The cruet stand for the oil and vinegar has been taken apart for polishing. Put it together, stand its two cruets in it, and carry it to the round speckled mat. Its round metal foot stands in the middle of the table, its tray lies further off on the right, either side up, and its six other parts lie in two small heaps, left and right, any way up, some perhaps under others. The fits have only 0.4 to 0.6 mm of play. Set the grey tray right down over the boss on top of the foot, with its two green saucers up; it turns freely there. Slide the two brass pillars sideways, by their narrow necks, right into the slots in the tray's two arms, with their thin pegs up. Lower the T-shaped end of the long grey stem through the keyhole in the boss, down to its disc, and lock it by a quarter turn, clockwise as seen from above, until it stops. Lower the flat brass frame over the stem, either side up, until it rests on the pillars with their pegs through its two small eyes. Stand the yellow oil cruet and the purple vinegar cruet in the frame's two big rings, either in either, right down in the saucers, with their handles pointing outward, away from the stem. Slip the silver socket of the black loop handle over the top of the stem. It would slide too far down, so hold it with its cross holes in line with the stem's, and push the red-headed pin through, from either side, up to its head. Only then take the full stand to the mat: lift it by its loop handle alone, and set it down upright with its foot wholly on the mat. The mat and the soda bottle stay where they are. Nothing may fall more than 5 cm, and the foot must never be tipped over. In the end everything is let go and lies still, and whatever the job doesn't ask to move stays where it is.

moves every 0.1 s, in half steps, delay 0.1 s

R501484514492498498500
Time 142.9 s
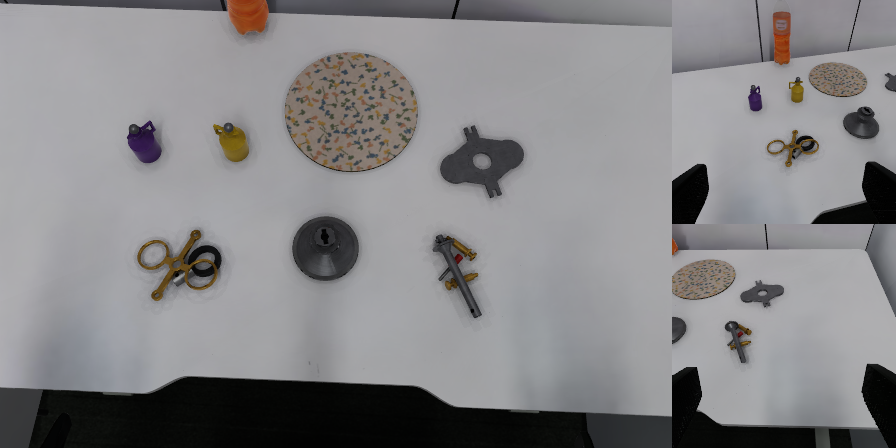C572 R572653249497553585600501503099 L427648252525544586596500472100

R499466528482496497500
R499448558470494495460
R498438582464492494460
R497448612460490492460
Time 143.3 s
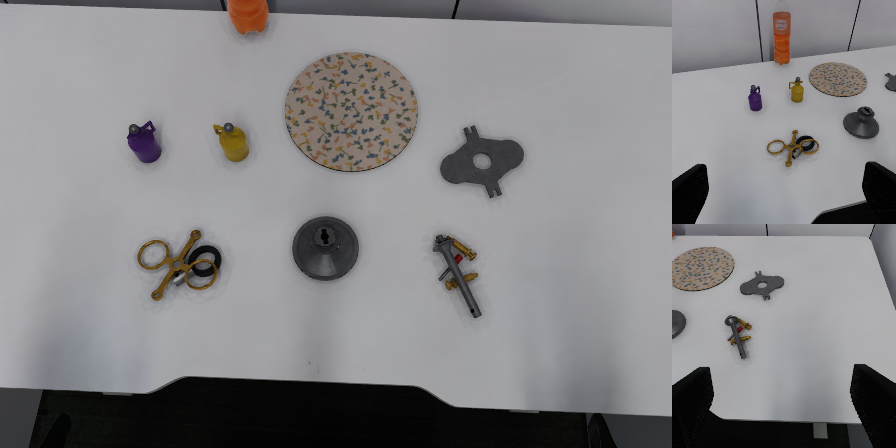C572 R572648254497563577600500504075 L427648252525544586596500472100

R494460630460488492471
R490484645460488492484
R491502653462488490495
R489528653464488490500
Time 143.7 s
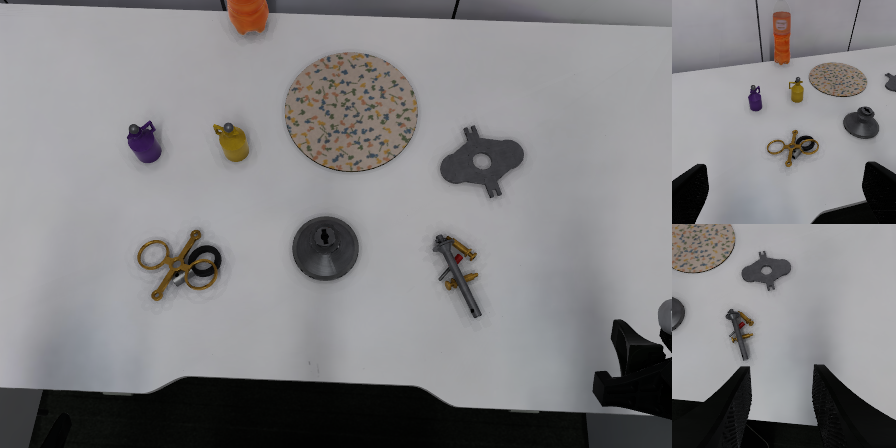C572 R570643276495581558600500510036 L427648252525544586596500472100

R489544649466488492500
R488562641468488491500
R486576635470488491500
R485590621472488493500
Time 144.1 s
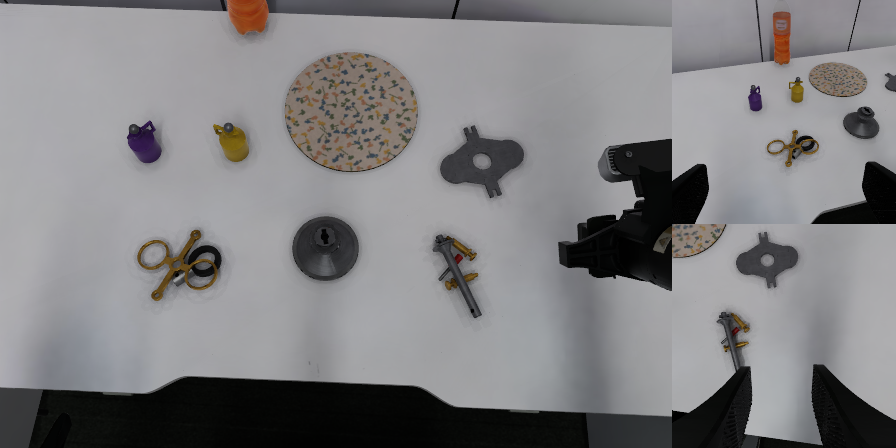C572 R568653300495593537599499516036 L427648252525544586596500472100

R485600615472488493500
R485612603474488493500
R482620595474488493500
R484628581474488493500
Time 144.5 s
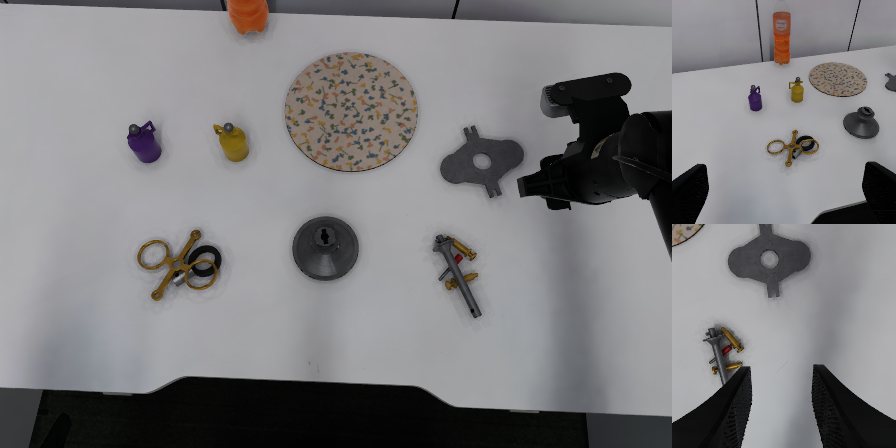C572 R565671319496598520598500521036 L427648252525544586596500472100

R485634573476488493500
R486632557478490495500
R488626545480490495500
R489600532484492495500
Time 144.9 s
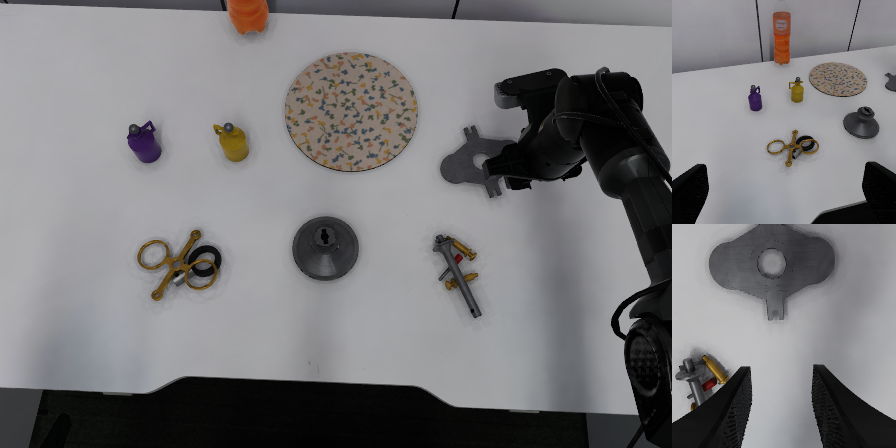C572 R562695329497600504597502526036 L427648252525544586596500472100

R493578524488492497500
R497542516494494496500
R500518508
R500502504
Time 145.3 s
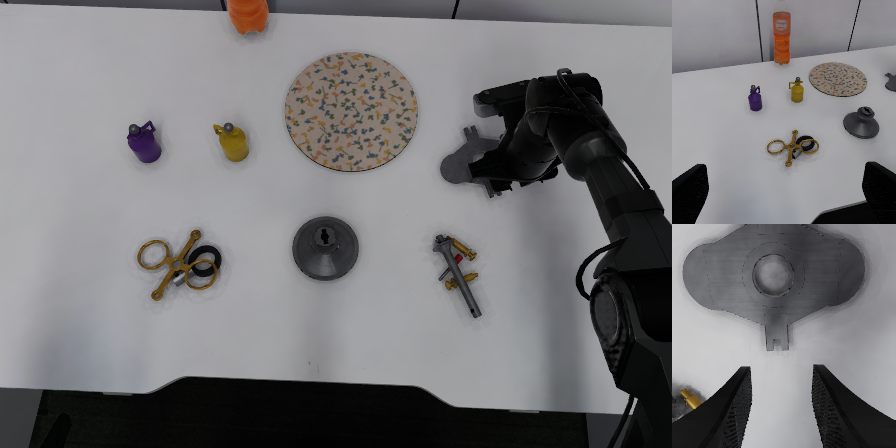C572 R561708333498600497596503528036 L427648252525544586596500472100

hold
hold
R498524504
R494550504500494498500
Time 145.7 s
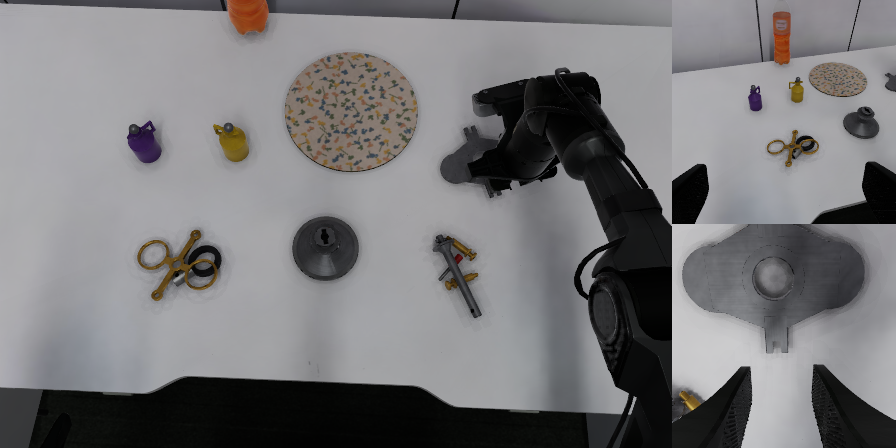C572 R561708333499600497596502528036 L427648252525544586596500472100

R494560502
R496560500
R498548496
R500538496
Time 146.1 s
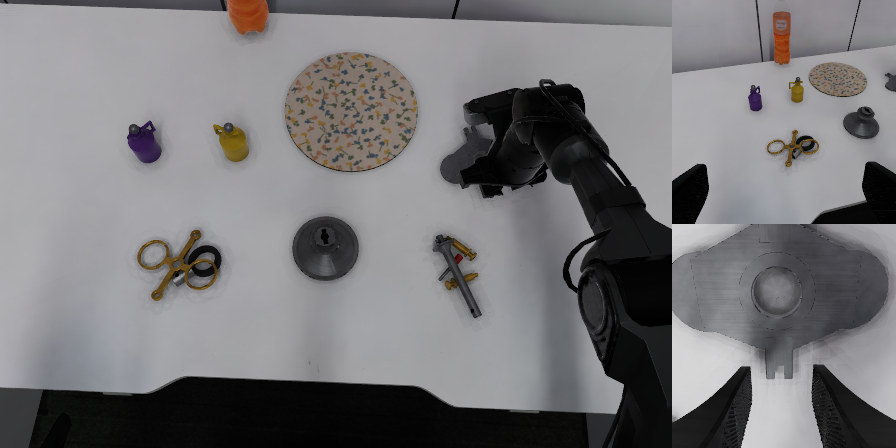C572 R560716334499600497595502530036 L427648252525544586596500472100

R500524494
R500516494
R502510494
R502508494
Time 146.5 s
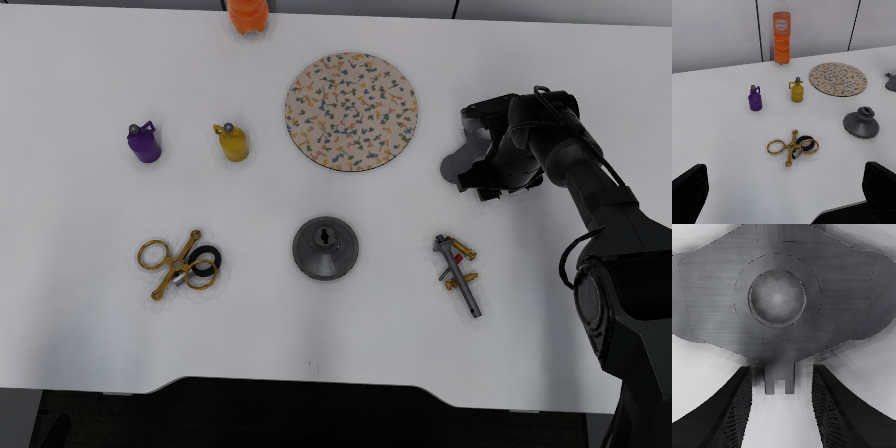C572 R559719334499600498595502530036 L427648252525544586596500472100

R502508494498498500465
R502508494498498500465
R502508494498498500481
R502508494498500500484
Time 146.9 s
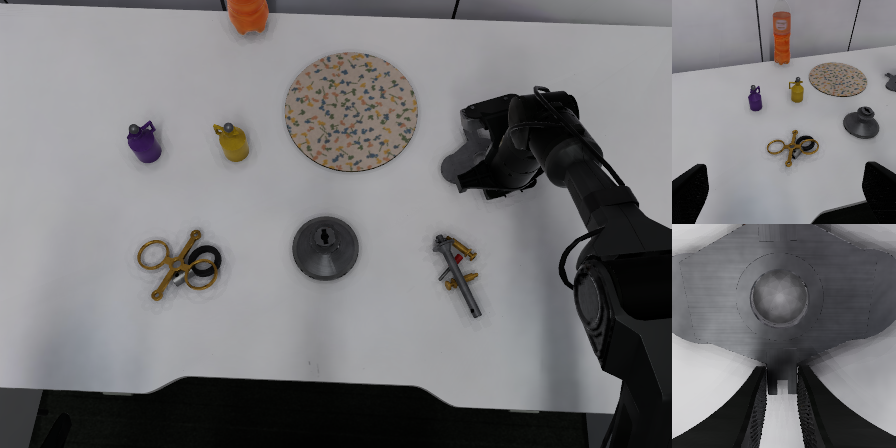C572 R559719334499600498595501531018 L427648252525544586596500472100

R502506494498500500484
R502506494498500500484
R502488494
R502470494
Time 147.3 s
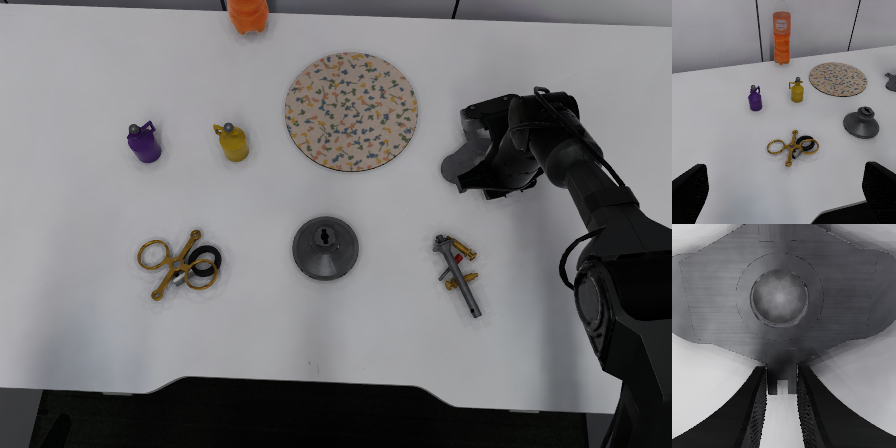C572 R559719334499600498595501531018 L427648252525544586596500472100

R502450494
R502430496
R500436504
R499448512506500502490
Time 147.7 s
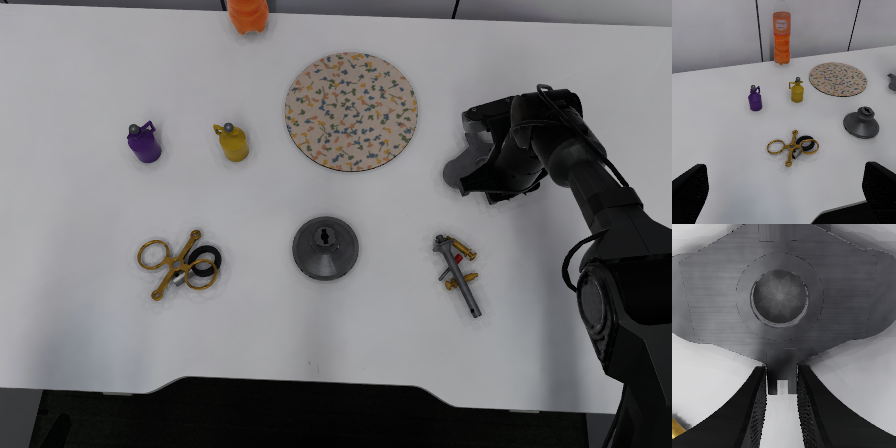C572 R560716331500600494595502531018 L427648252525544586596500472100

R497460516508502502490
R497466516508502502490
R497468516508502502490
R497468516508502502490
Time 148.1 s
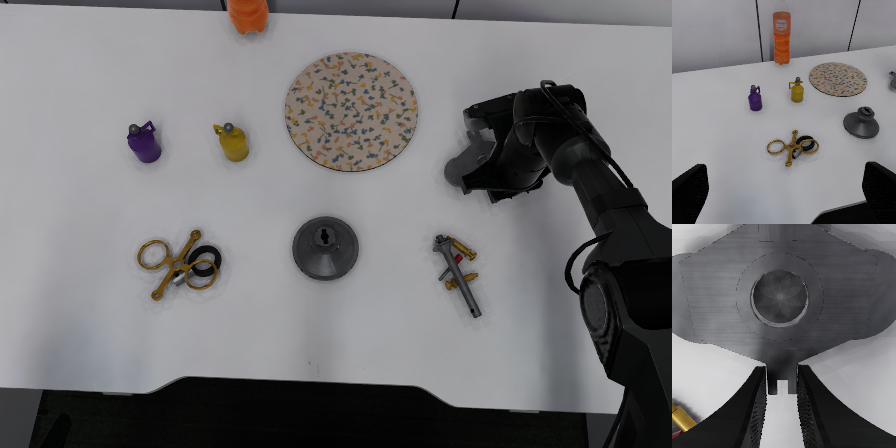C572 R560714331500600494595502531018 L427648252525544586596500472100

R497472514506502502490
R498482510
R498492504
hold
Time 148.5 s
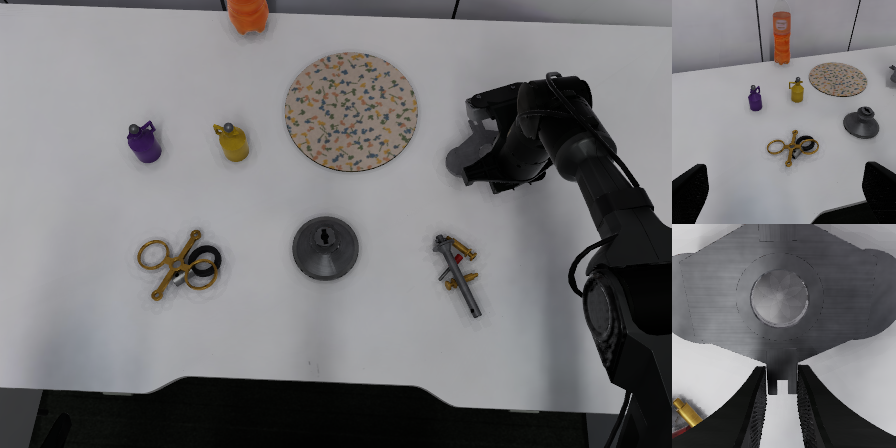C572 R560710333499600497595501531018 L427648252525544586596500472100

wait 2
R498490510514494495490 L518496505489504484500
R499480518528486491490 L537490512481506471500
R489464527547474486490 L563482521464510450460
R481452533561466483490 L581474526453512436460
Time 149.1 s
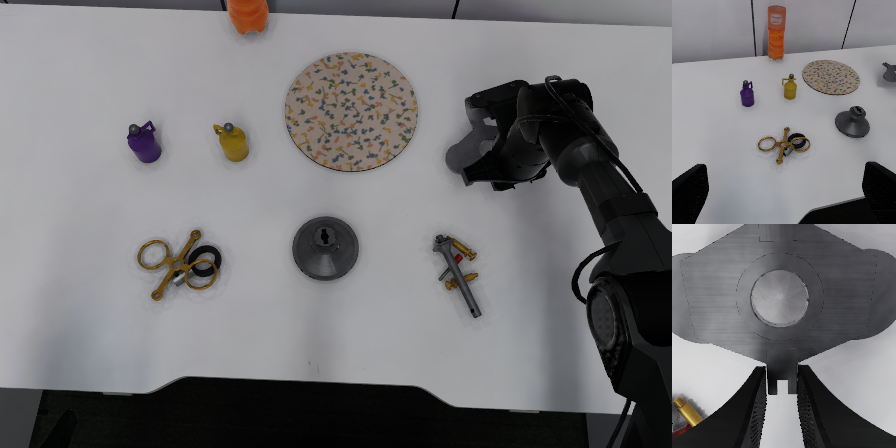C572 R559707334501600505594497535018 L429648254530548583595491471092

R463440528567456487490 L593472530445508428460
R449430522570452491490 L595470532439506429470
R432426505568446497490 L597470532435502433483
R417424490566442501490 L597474530431500435495
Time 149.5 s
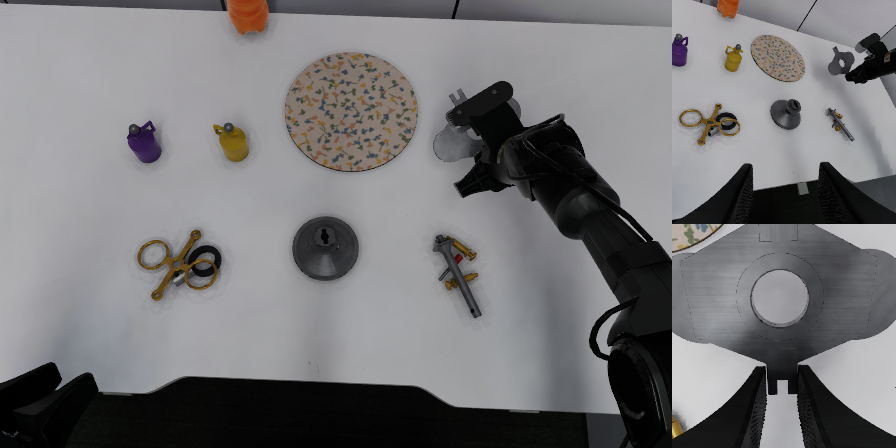C572 R553696338503591540583476550018 L443644258553556564583449477038

R402424466560440505490 L597478532427496439500
R392424449558436509490 L598478538425492443500
R389430429553436514490 L600482538424492447500
R390434415547436516490 L602484538422490451500
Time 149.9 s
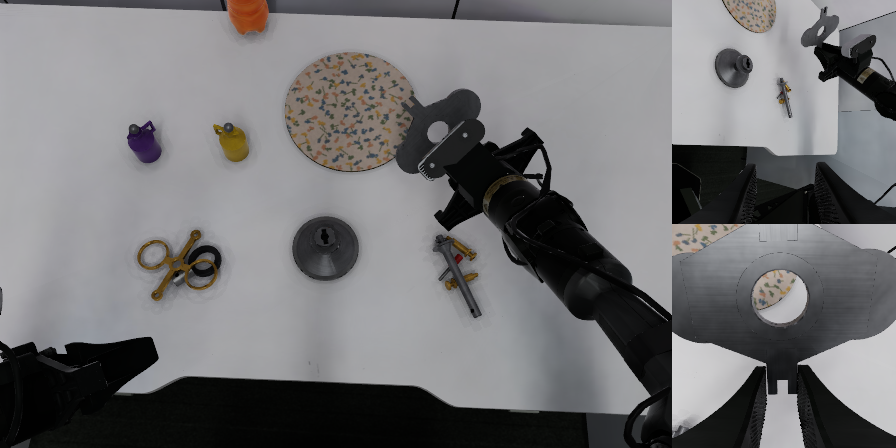C572 R538682332482573566566459563018 L458641264570558541561421507036

R394442401539438518490 L602490538420488455500
R397448388533440523490 L602496540418486460500
R407456378529442523490 L598502536420486465500
R414460372525444525490 L594506534423486469500
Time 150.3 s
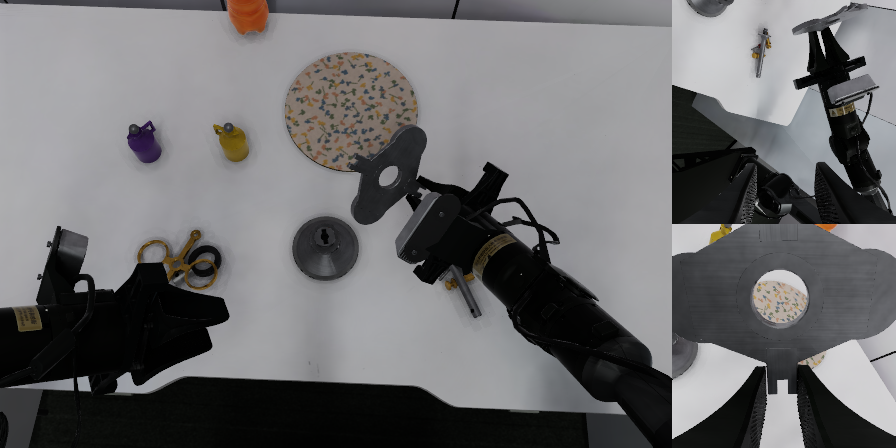C572 R521672316454555569547449572018 L474640270581555520541422548036

R426466373519448523490 L577508527437488477500
R437470379517452521490 L563504521451490482500
R451478398511460518490 L539500512471496489500
R462486416507468516490 L520496507486498493500
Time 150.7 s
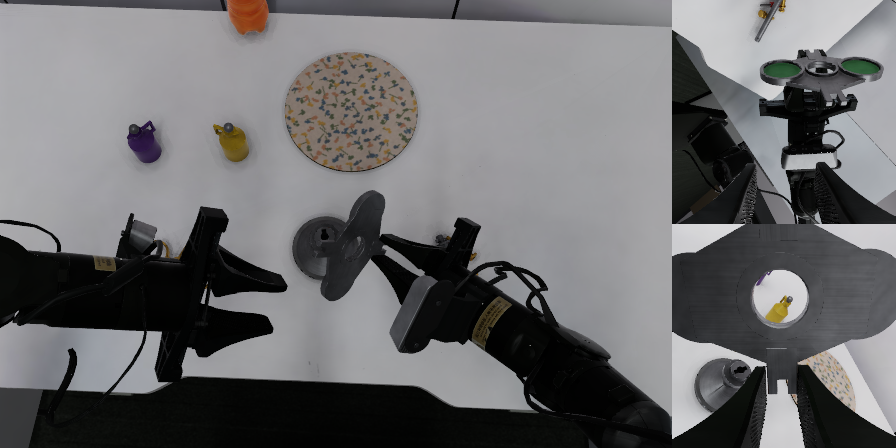C572 R510666297431541559533444576018 L486643275586551507529440574036

R476492447503480512490 L512494501494500496500
R485498469500490508490 L508494500
R491500482498494506490 L508494500
R493502488 L508494500
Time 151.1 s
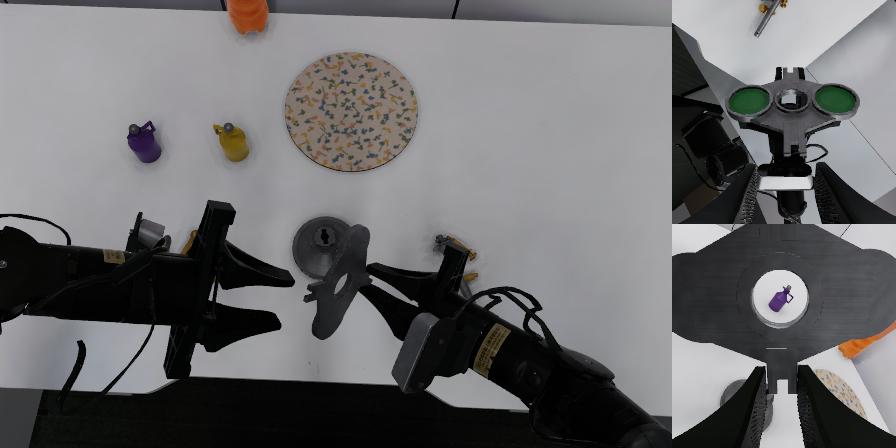C572 R507664289424536554528444578018 L487643276586550507528442576036

R496500490 L506496500
R496502490 L504498500
R496502492
R498502494
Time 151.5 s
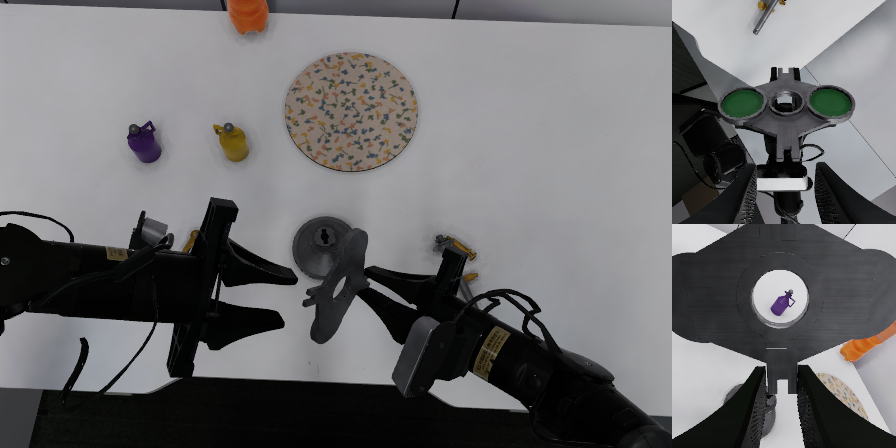C572 R506664288422535553528444578018 L487642276587550506528442577036

hold
hold
hold
hold
